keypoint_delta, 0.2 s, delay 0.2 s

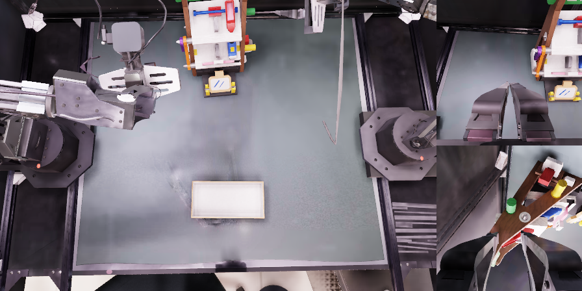R 139 597 471, -71 64 31, 9 51 -86, 25. L -156 583 297, -7 71 70, 100 1 10, 0. Camera 802, 0 98 21, 100 0 0

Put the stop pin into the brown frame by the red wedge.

R501506499503505496502499503 L500500500
